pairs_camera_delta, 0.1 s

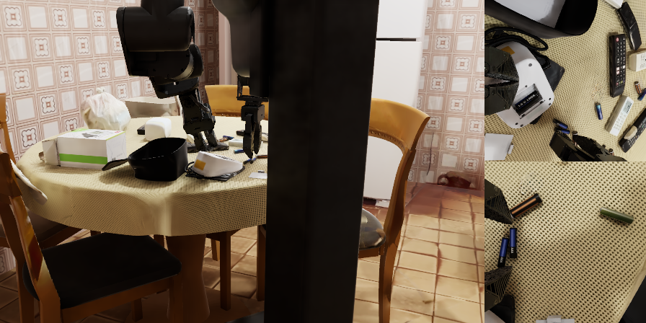R 33 -19 1530, 0 96 28, -32 26 -91, 56. L -97 -35 1374, 15 56 81, 97 -22 -3, 0. Camera 435, 0 -96 -28

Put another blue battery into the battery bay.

R: position x=+1 y=+8 z=+1 rotation rx=-0.1 ry=+0.3 rz=+0.0 grip=+1 | L: rotation rx=-0.1 ry=+0.0 rz=+0.1
